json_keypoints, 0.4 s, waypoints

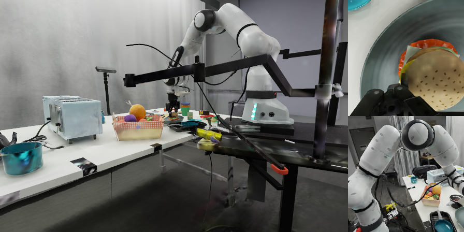R 572 -255 54, -3 -1 -100, 21 98 -1, 63. Camera -40 1002 310, 43 -89 -19, -90 -43 0
{"arm": {"points": [575.3, -253.9, 173.6, 562.9, -295.3, 54.2, 580.6, -213.9, 53.2]}}

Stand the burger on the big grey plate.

{"arm": {"points": [575.5, -253.5, 172.5, 570.2, -275.1, 52.6, 579.5, -232.5, 52.5]}}
